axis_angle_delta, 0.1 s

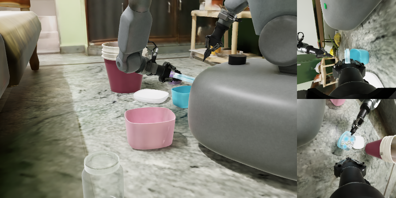R 388 -235 208, 38 18 -91, 89 21 41, 0. L 408 -80 145, -19 -92 -35, 7 34 -94, 24. Camera -342 909 448, 66 -68 -32, -72 -70 0

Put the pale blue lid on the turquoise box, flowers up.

right position: 0.0 0.0 0.0; rotation: -0.91 -0.28 0.30 0.1
left position: -0.1 0.1 -0.8; rotation: 0.90 -0.43 0.11 0.2; gripper: 0.0
